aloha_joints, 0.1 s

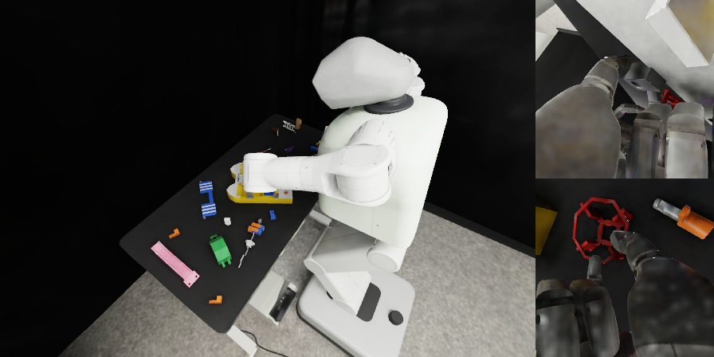R joints 92 -80 -50 108 130 -22 -18, 271 -276 58, 77 13 -63, 26 -96 11, 24, tips -44 -80 196, -43 -112 197, -24 -79 96, -4 -83 91, 16 -88 80. L joints 84 -10 -38 68 -87 -14 26, 293 -97 45, -43 -25 -87, 50 -87 0, 32, tips -45 74 198, -44 114 197, -25 76 100, -5 79 94, 14 83 85. Camera -22 656 935, 36 -57 -74, -84 -54 0
[1.460, -0.177, -0.670, 1.188, -1.514, -0.240, 0.448, 0.34, -0.045, 0.074, 0.198, -0.044, 0.114, 0.197, -0.025, 0.076, 0.100, -0.005, 0.079, 0.094, 0.014, 0.083, 0.085, 1.607, -1.404, -0.879, 1.887, 2.265, -0.390, -0.314, 0.25, -0.044, -0.080, 0.196, -0.043, -0.112, 0.197, -0.024, -0.079, 0.096, -0.004, -0.083, 0.091, 0.016, -0.088, 0.080]

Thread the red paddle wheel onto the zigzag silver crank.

[1.460, -0.177, -0.670, 1.188, -1.514, -0.240, 0.448, 0.37, -0.045, 0.074, 0.197, -0.044, 0.113, 0.197, -0.025, 0.076, 0.100, -0.005, 0.079, 0.094, 0.014, 0.083, 0.085, 1.541, -1.409, -0.822, 1.884, 2.277, -0.396, -0.316, 0.24, -0.044, -0.079, 0.196, -0.043, -0.112, 0.197, -0.024, -0.079, 0.096, -0.004, -0.083, 0.091, 0.016, -0.088, 0.080]
